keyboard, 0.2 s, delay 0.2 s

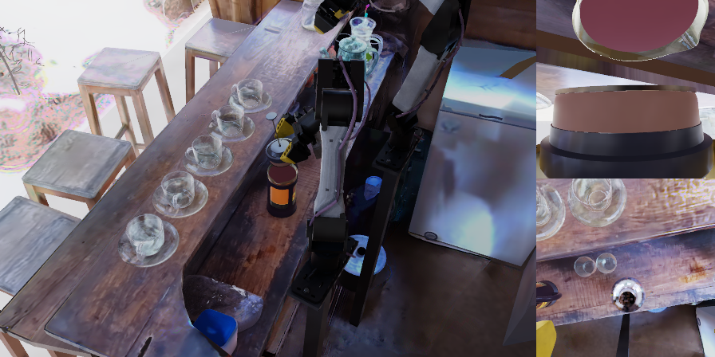R 164 631 1234, -39 89 23, 52 1 86, 94. L 36 851 974, -72 68 -11, 15 -1 -99, 85. Camera 1080, 0 71 71, 100 0 0

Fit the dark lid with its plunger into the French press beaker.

L> a3 f7 s4 k1 x12
